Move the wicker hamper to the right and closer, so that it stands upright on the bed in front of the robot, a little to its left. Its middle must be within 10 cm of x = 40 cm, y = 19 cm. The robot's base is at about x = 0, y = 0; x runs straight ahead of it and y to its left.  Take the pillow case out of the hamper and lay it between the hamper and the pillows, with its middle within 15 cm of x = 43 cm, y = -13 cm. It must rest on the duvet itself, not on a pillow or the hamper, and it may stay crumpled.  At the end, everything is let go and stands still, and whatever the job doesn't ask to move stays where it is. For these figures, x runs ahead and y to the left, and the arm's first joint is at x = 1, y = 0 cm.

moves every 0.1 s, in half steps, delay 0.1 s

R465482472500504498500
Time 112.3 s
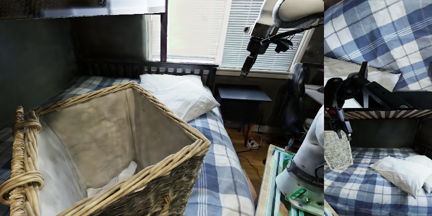C532 R592573426486599505443496418085e674509327

R427466445498508496500
R394448419498514496500
R377436404496516494500
R375432402494516494500
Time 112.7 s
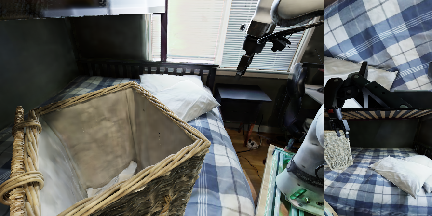C532 R580568417487599506440497420085e672509327

R377432406494518492500
R378436410492518492500
R376438410492518492500
R372444408490518492500
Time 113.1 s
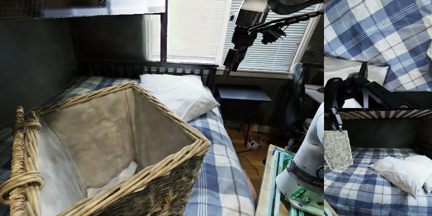C532 R565560404489599507435498424085e667506328

R369448406490518490500
R367454404490518490500
R367458404492518490500
R365464402492516490500
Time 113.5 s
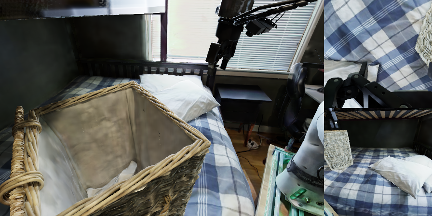C532 R544554389492600506428498430085e656501333

R365468400490516492500
R363474400490516492500
R363478400490516492500
R367482404490516490500
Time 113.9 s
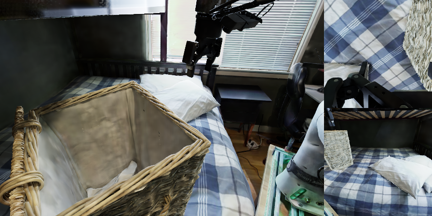C532 R525551374494600505424499435085e643499340

R372482408492516490500
R386484423494514490500
R397484435496512490500
R416486450496510492500
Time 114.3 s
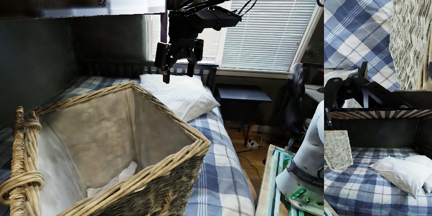C532 R508550360497600502420498440085e629498347

R428486459496510492500
R449486472498508494500
R463486482500506494500
R479486489500506496500
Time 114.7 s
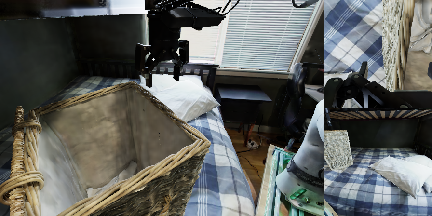C532 R499550355498600500418499442085e619500352

R490486494
R498488498
R500490500
R502492500
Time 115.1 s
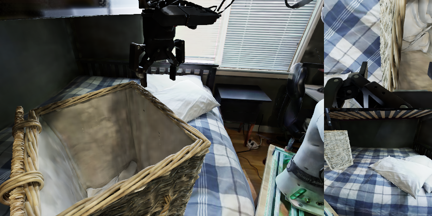C532 R498549354498600499418498443085e616500353

R502492500
R500494500
R500496500
hold
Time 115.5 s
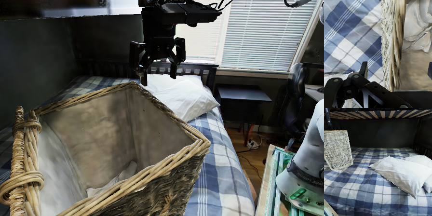C532 R498548354499600500417500444085e616501354

hold
hold
hold
hold
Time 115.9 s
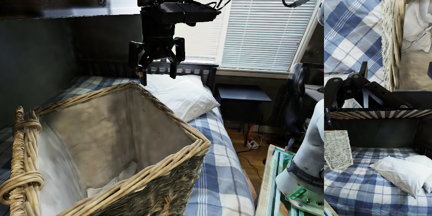C532 R498548354500600500417500444085e615501354

hold
R501528484
R502558468
R504584464500502500488
R500602466500504502488
R503602482500504504481
R504596494500502504490
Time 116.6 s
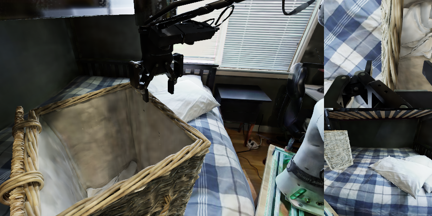C532 R497560348502600500417502444072e615501353

R506578502500502506485
R508564504500502506494
R508544504500502506493
R508530506500502506500
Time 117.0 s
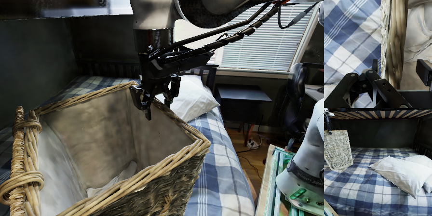C532 R497570348503600500417503444057e615501353

R508518506500504506460
R508510506500504508460
R506506506500502508460
R508504506500502508460
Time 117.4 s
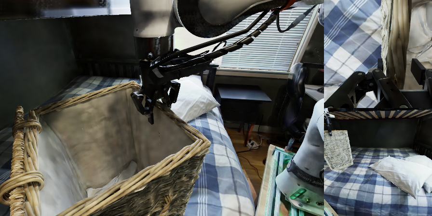C532 R497573348503600500417503444038e615501353

R508502506500502506467
R504506502498502506476
R500506500498502506481
R498504500496500506481
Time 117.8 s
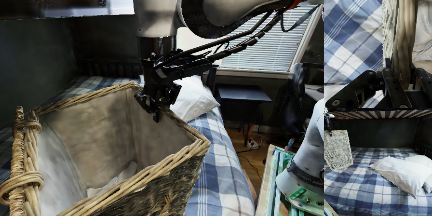C532 R498572349502600502417503445020e617500352

R498504500496500504481
R498504500
R500504500
R500504500
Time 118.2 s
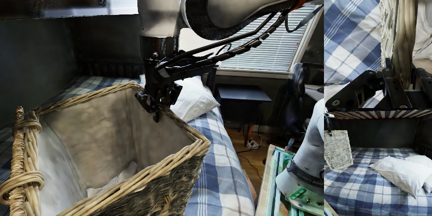C532 R498572349499600501416500446020e619500351

R500504500
R500504500
R500504500
R500504500
R500504500
R500504500
R500504500
R500504500
R500504500
R506492506502498496490
R513478511504498494490
R525468523504496492490
R536458534506496492490
R559458555506490492490
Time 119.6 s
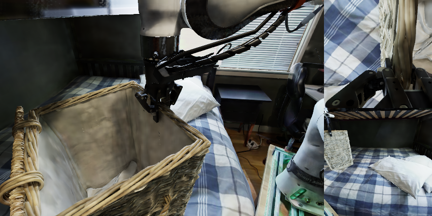C532 R498572349499600500416499446020e619500351

R580458574506486492490
R582460574506488492490
R594460584508488494490
R600460585510488494490
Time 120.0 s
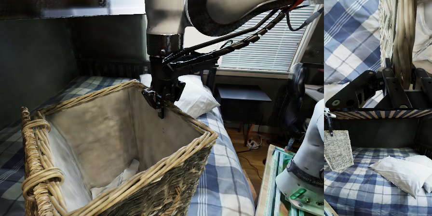C532 R503572354500600498419499441020e623499350

R600460583510488496490
R606460585510488496490
R608460587510486496490
R602460581508486496490
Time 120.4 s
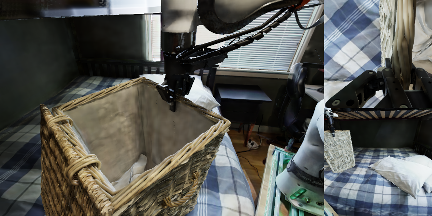C532 R514572365501600499424500436020e631498347

R602460581508484498490
R602460581508484498490
R598460577508484498490
R600458577508484498490
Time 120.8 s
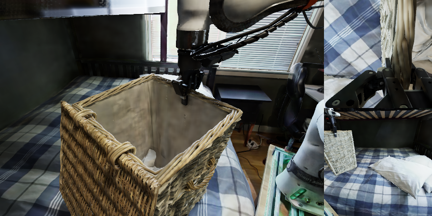C532 R524572375501600499428500431020e639498344

R600458579508482498490
R596458576508482498490
R596460578508482498490
R598458579508482496490
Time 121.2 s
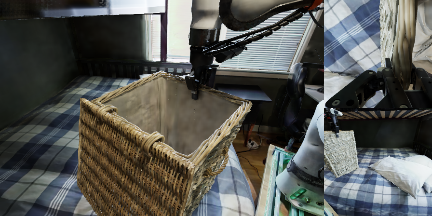C532 R534572384500600499433499426020e645498341

R594458578510482496490
R594460578510482496490
R590460574510482496490
R583462568512484493490
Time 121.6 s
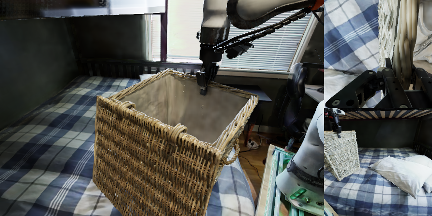C532 R542572391499600498437498422020e650499339

R575462561512486493490
R565462553512488493490
R556468545510490494490
R550474540510492494490
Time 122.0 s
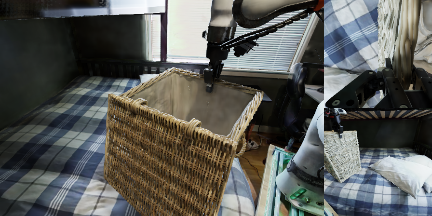C532 R548572397498600498440497420020e653500338

R546478536508492494490
R544484536508492494490
R544488538506492496490
R544492538506494496490
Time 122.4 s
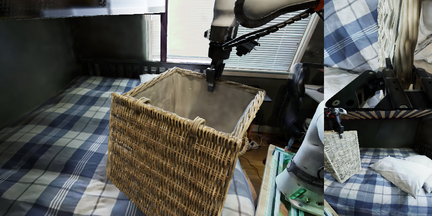C532 R550572398498600498441497419020e655500338

R542494536506494494490
R539494530506494494490
R537494528506494492490
R535494526506494492490
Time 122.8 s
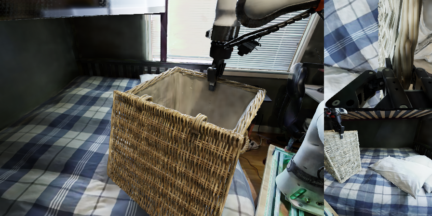C532 R551572400496600497441496419020e655500338

R535494524506494492490
R535494524506494492490
R535494524506494492490
R535494524506494492490
R535494524506494492490
R527486519506494492540
R519476513506494492540
R514474509506494492540
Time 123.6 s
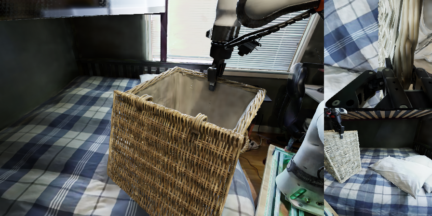C532 R551572400496600497441496419025e656500338

R510470510506496492538
R510430510506496492529
R510394510506496490521
R504368504504498490511
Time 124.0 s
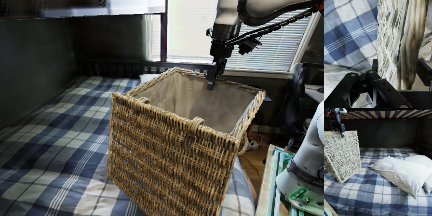C532 R550568400495600498442496419065e656500337

R498358498503502488500
R471394479497524488500
R442436461489544488500
R413476442483560489495
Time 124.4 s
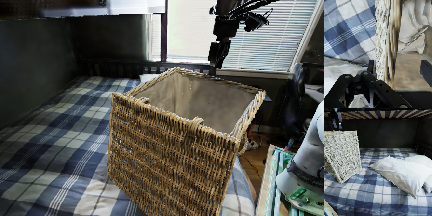C532 R548553397493600499439495421067e655500338

R397502435479568487495
R391510433479572487493
R387510435479574489500
R389506441482570493500
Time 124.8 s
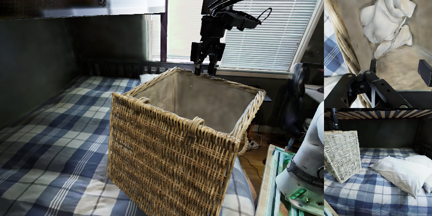C532 R534554386492599491417488445060e647499340

R393502443484566495500
R410498452486556495500
R424496460488548495500
R445494473492536494500
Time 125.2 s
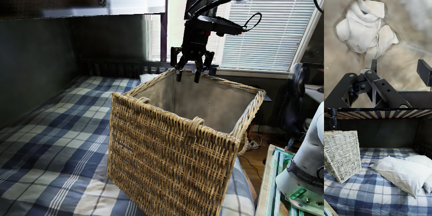C532 R518557376487598485404484478059e640498344

R459492482494526492500
R476490491496516492500
R484488497498510492500
R488488499500506494500
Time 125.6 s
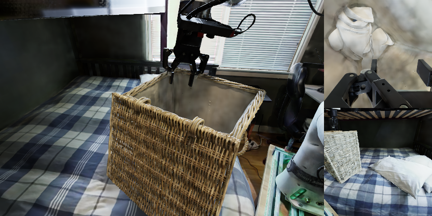C532 R515557374486598483402483487059e637498345

R492488498500504494500
R492490498500502494500
R494490496500502494500
R496490498500502494500
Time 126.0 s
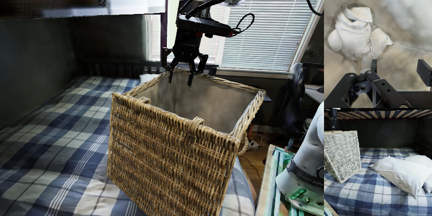C532 R513557374485597483402483489059e636498345

R500494500500500494500
R504496502500500494500
R506498504
R506500504
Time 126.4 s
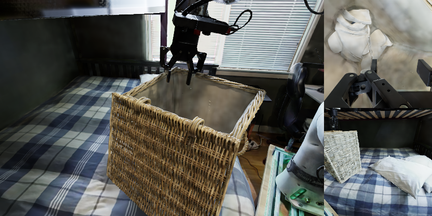C532 R513556373487597482402485490059e635498346

R506500504
R504502502
hold
hold
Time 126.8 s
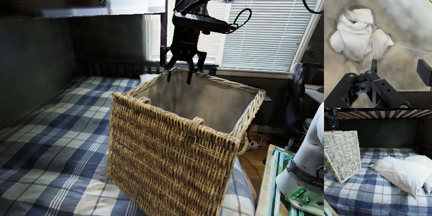C532 R513556374488598483402486490059e634498347

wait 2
R504546504502500500491
R506590508502500500491
R507632512504500500489
R505656514
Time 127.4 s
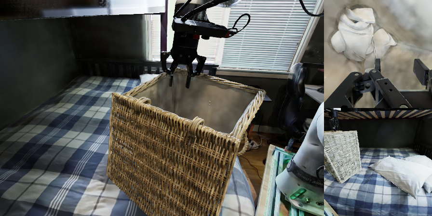C532 R514563374489598483401488491049e634498347

R505662514506498502492
R507662514506496502495
R507656514506494504494
R505652512504494504500
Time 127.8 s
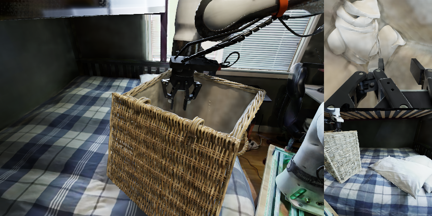C532 R514584376491598485401490492040e632498348

R502646508504494506500
R500644506502494506500
R500644504502494506500
R500644502502494506500
